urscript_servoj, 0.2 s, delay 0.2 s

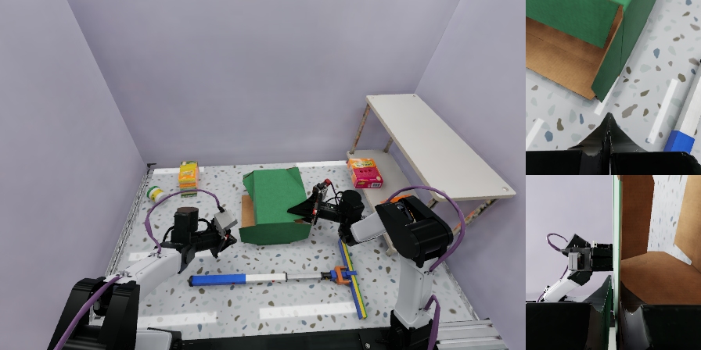R joints 14 117 45 71 -55 89, 368 -52 144, 37 93 -1, -1 -1 -100, 3. L joints -10 80 33 5 45 30, 298 143 91, 40 -79 -47, -89 -46 2, 0. Camera -89 68 812, 68 -4 -73, -6 -100 0
servoj([0.2501, 2.0365, 0.7889, 1.2392, -0.9534, 1.5605]) # right
rq_move(247) # right
servoj([-0.1828, 1.3914, 0.5824, 0.0923, 0.7775, 0.5282]) # left
rq_move(255) # left

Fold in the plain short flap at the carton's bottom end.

rq_move(255) # right
servoj([-0.1930, 1.3756, 0.5558, 0.0904, 0.7305, 0.5436]) # left
